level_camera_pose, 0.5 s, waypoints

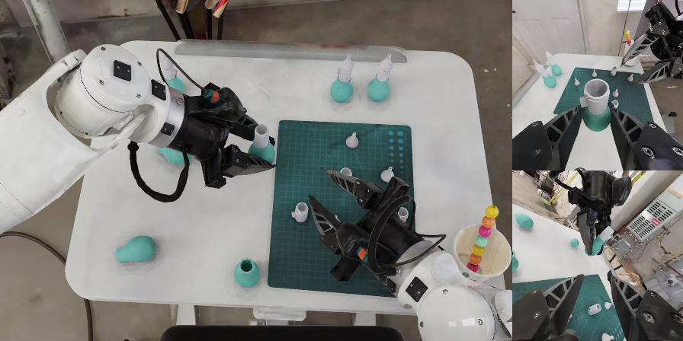R 68 726 381, -56 29 78, 48 -65 59, 37. L -8 733 438, 74 67 7, 7 2 -100, 37. Camera 855, -2 87 49, 100 2 0
R517681345444529578548435559037 L498683359574567507507502400037

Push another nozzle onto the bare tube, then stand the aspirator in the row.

R525697341467552579590492544038 L502695359574567506507502400000
